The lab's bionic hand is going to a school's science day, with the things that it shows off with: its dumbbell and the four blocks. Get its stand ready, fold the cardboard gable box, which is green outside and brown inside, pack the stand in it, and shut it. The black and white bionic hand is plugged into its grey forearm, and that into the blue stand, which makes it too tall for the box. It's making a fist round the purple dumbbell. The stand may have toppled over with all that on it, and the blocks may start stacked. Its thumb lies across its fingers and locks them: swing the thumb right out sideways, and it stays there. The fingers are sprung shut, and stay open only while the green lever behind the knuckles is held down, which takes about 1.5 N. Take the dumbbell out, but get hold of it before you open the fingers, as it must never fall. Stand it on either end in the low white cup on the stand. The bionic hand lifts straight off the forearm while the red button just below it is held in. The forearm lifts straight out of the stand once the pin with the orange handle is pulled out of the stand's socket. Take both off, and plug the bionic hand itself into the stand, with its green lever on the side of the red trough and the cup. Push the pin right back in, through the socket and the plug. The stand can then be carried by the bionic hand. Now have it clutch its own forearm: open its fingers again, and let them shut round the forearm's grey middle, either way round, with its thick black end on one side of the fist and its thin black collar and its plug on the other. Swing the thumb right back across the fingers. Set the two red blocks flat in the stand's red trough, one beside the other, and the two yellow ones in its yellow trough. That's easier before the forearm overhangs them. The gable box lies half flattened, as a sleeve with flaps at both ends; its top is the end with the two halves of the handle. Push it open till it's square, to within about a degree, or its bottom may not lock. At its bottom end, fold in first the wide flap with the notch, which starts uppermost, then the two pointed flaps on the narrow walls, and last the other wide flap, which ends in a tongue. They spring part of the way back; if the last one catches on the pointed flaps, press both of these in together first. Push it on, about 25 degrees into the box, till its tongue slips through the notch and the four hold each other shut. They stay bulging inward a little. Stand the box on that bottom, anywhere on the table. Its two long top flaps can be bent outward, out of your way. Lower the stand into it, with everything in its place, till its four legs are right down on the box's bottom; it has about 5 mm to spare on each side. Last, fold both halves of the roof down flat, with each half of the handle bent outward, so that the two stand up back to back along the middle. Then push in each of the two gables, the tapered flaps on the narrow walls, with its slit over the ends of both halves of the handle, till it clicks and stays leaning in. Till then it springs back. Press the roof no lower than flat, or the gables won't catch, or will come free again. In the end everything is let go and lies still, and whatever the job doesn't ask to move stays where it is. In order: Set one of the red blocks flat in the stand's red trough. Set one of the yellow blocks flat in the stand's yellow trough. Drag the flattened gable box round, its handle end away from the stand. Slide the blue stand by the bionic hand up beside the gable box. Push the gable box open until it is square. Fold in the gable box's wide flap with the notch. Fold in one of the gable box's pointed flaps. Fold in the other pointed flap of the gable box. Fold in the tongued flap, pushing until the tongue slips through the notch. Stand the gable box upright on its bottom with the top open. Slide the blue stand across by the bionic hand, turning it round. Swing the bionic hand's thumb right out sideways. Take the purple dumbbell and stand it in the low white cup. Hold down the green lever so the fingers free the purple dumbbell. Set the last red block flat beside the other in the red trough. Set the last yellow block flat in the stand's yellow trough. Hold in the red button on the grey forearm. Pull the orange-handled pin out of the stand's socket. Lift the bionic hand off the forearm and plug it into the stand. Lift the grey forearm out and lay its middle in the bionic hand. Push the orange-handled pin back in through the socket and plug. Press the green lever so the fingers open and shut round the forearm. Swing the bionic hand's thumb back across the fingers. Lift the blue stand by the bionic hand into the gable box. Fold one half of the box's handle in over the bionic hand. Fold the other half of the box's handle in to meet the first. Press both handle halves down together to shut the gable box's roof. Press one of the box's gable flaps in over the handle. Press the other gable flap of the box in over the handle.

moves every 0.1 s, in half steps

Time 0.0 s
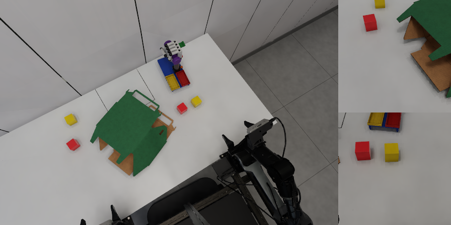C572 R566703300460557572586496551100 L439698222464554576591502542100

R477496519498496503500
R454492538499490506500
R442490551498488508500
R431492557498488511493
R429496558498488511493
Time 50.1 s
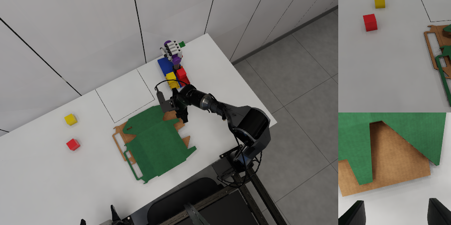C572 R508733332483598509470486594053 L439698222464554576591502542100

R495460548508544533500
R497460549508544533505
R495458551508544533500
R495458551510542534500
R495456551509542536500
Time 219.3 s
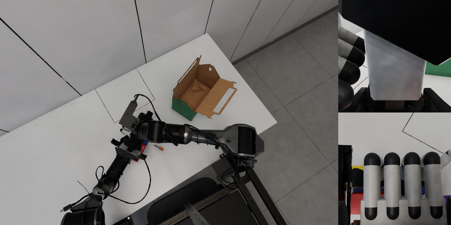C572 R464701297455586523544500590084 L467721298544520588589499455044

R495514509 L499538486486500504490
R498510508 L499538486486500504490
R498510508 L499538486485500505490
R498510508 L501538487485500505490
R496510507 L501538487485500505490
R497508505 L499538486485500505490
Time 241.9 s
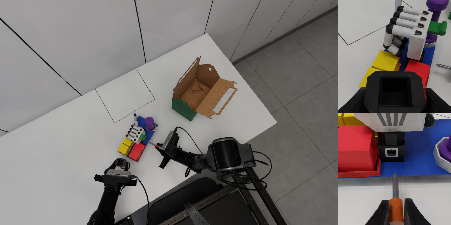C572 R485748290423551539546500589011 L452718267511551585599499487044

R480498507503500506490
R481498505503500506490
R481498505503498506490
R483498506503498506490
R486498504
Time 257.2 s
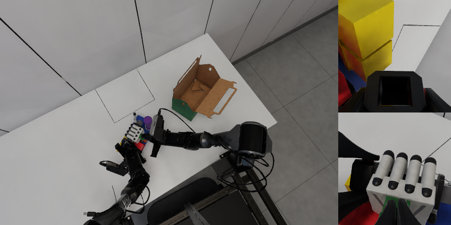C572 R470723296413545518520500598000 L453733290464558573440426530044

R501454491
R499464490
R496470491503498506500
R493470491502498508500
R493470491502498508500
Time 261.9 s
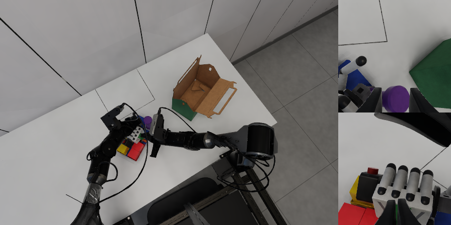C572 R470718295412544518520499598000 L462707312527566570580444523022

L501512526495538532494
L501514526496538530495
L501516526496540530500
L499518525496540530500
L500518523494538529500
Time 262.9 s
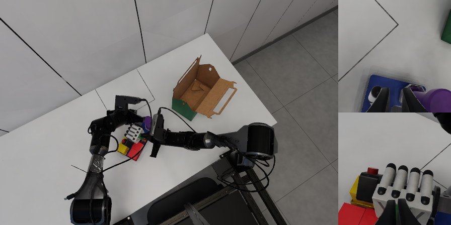C572 R470718295412544518520499598000 L462716323529583547595483473010

L502520520496532523500
L507518516496528519500
L508510510497518512500
L507508509498516511500
L506508510498516511500
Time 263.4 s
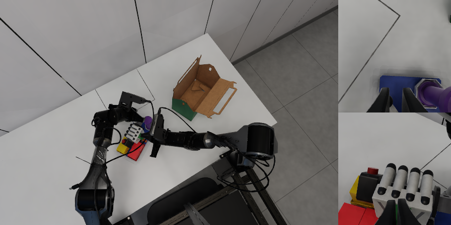C572 R470718295412544518520499598000 L462720325526588541590493458010

L506510513498518511500
L506512513497520512500
L508508510499516509500
L506504506500510504500
L507500504
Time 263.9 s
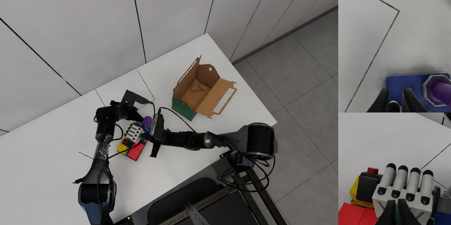C572 R470718295412544518520499598000 L462722327524590537586498449010

L507496504
L507496504
L506496501
L506498501
L504500500
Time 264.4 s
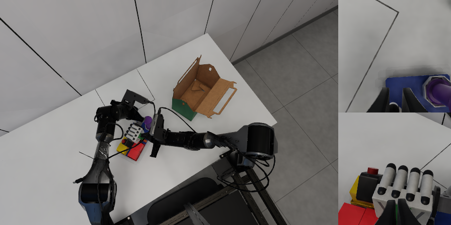C572 R470718295412544518520499598000 L462722327524590537586498449010

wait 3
L501510505
L502520508
L502528513498500499500
L502530515
L495516501
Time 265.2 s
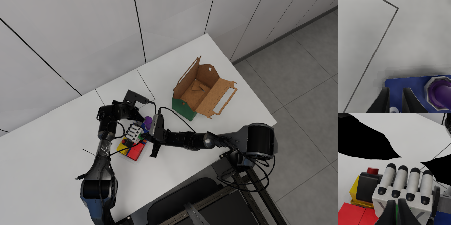C572 R470718295412544518520499598000 L463727328524591535585497448010

L487500483506500497500
L480488472510500494500
L475478467516498493500
L471484462514498492500
L471490459513496494500
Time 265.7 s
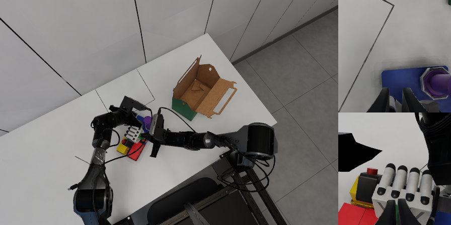C572 R470718295412544518520499598000 L461725322528587541585497447010

L469496458511498493500
L469502458511498493500
L467512457511498493500
L467518457513496494500
L471524459510496494500
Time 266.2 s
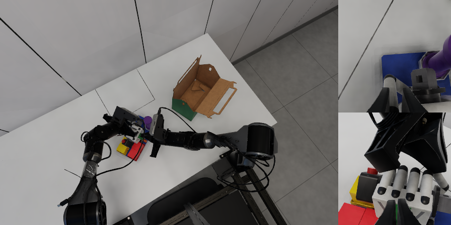C572 R470718295412544518520499598000 L455725313533582548585497447010

L473526463510498494500
L480524472509498496500
L484520476508498498500
L486520480506498497500
L487528478
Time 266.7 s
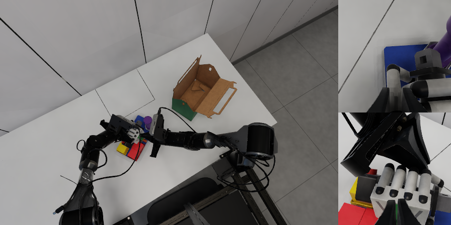C572 R470718295412544518520499598000 L452728310535577554585499447010

L489526479
L492522482
L495516488
L496516486
L496516486
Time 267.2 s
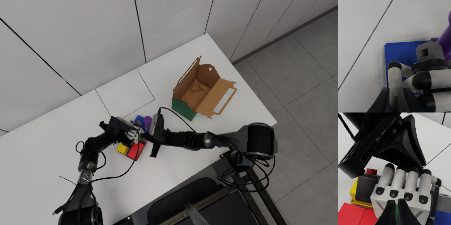C572 R470718295412544518520499598000 L452729309535576554585499447010

L496516486
L493496480
L489474475
L487456471
L483442474
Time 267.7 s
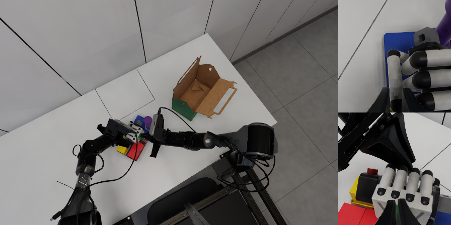C572 R470718295412544518520499598000 L450727304534578553585498447010

L489452484
L494468494
L496480502
L497482505
L496482507
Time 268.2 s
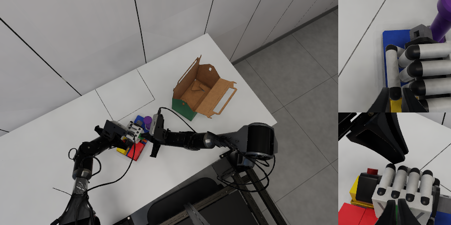C572 R470718295412544518520499598000 L449724302535578552585497447010

L499484506
L499488506
L498492503
L499496502
hold
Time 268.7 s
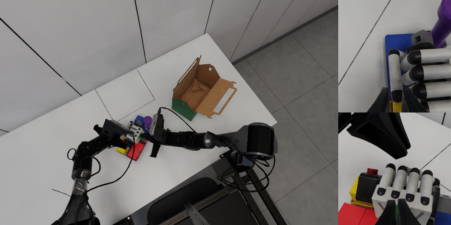C572 R470718295412544518520499598000 L449722303534577553585498448010

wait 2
L489490475503488499500
L479480448505478499500
L473478435508474498500
R499502502492502493517 L468478432509470496500
R497504501486504485517 L466476431509468496500
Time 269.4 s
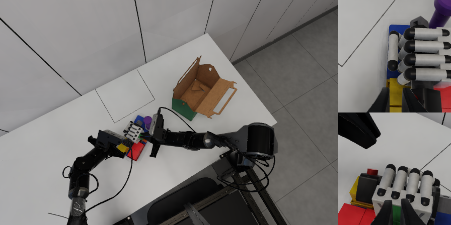C572 R470718295412545518520501598011 L445717292528575560591499459010

R498508503482506480511 L468478432508468498500
R500510504484506476518 L468478432508468498500
R500510504485508475517 L467476430508466498500
R501510505488508474508 L468478432508468498500
R501512505489508475518 L471484439506472497500
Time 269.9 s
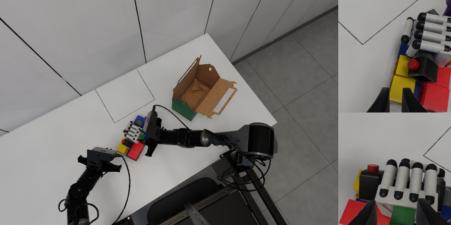C572 R468719295420558516525508597037 L439710278515570570598500479010

R504514505492508479517 L473490447505476499500
R504514505495508481509 L480494456503482499500
R506510506496510484500 L485498463501486498500
R505508508499508486500 L491500469499490497500
R506508506500506488500 L492502474499492497500
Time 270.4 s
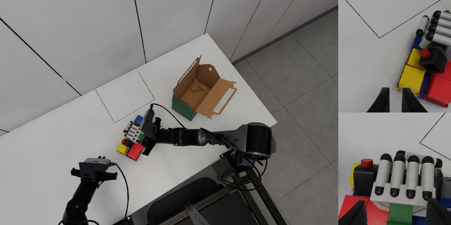C572 R468720296427567517530509595050 L435706270507567574600501490010

R504506505499504490500 L494504478499492497500
R505506503499504490500 L497506482499494497500
R502508504500510481516 L498508487
R501512505498516471516 L501510491
R502514508500524465524 L501512494
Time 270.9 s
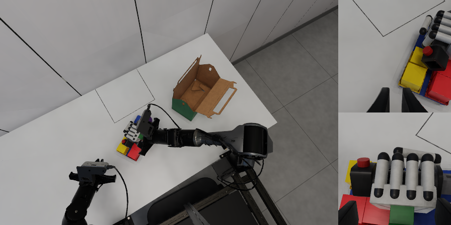C572 R467721296435574520536507593070 L434706268505566575600500493010

R505514512504528463516 L502512497
R508512510505520473507 L502510497
R511508509505512484500 L502510497
R511504509504504493500 L501508498
R508502510 L500506500
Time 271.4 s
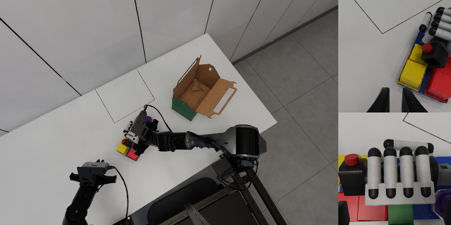C572 R467722297447581526545501589081 L434707267505567574600500494010

R507502509 L502502501
R508502507
R508502507
R506502506
R505502503
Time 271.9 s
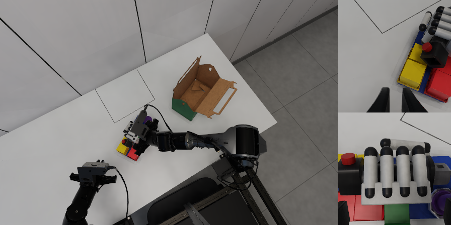C572 R467722297448581527545500589081 L434707267505567574600500493010

R503500502
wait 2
R494510503
R488518505
R482526508
R476526509502498504500
R471522510503498506500
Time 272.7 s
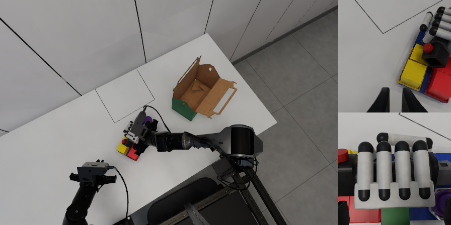C572 R466727298450582527545498589081 L434707267505567574600500494010

R469520509503498506500
R475512506501498505500
R481502505
R485494502499500506500
R486492504499500506500
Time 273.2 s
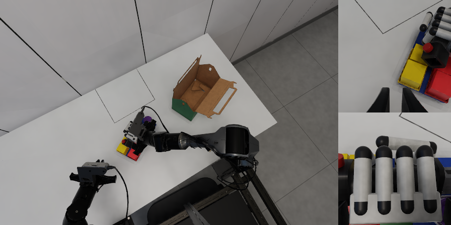C572 R464730299449582528545497589081 L434707267505567574600500494010

R487494502499500506460
R487494502500498504460
R490496501500498504460
R490496501500500504460
R490496501500500504460
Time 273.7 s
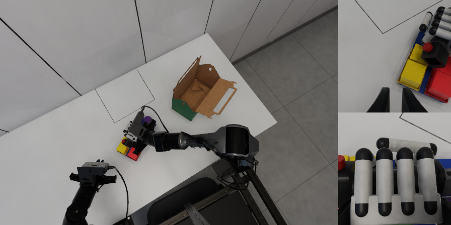C572 R464730299449581528545498589068 L434707267505567574600500494010

R491470499
R493446500
R496424500
R497406498
R502384497500500507490
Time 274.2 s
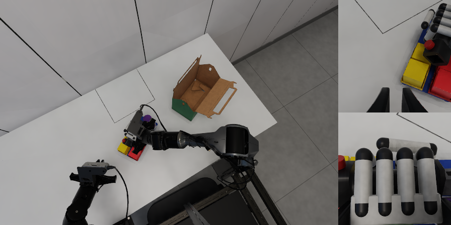C572 R465727299454584528546496589068 L434707267505567574600500494010

R506364494502500513490
R524354486503502518490
R544354480507504520490
R562362474507508520490
R572372468508508518490
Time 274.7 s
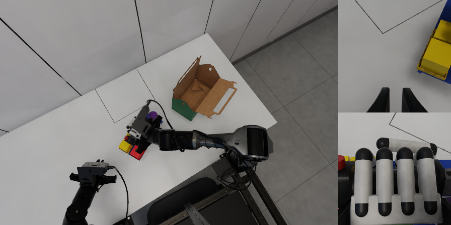C572 R473708297452582531550496587068 L434707267505567574600500494010

R577378471508510518490
R579380472508510518490
R580380475508510518490
R580380478508510518490
R582380479509510517490
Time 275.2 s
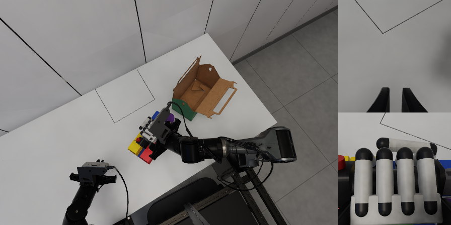C572 R489691291451579537557496582068 L434707267505567574600500494010

R584382480509510517490
R557406490507508516490
R529432498507504516490
R509450505505500515490
R502458504506498513490
